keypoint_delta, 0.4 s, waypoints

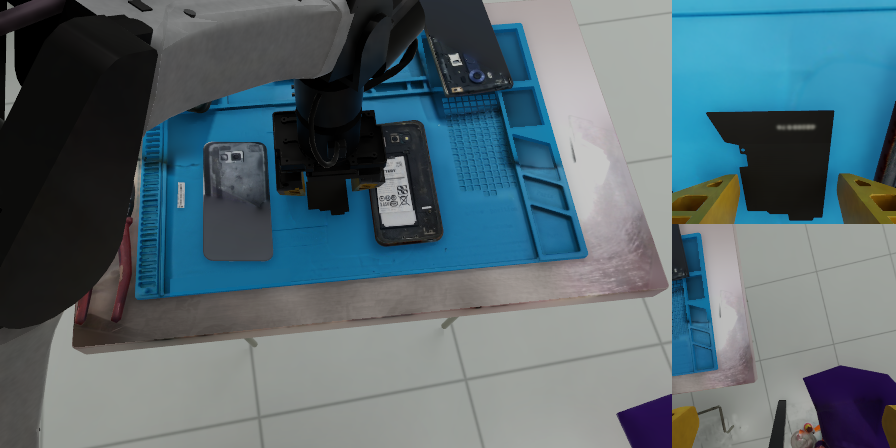R 423 250 220, 1 88 47, 100 1 -3, 94. L -4 552 289, -1 100 -2, 100 1 9, 49. Camera 570, 1 92 40, 100 -1 0

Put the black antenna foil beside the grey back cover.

R500500500 L497433500505496509514502510
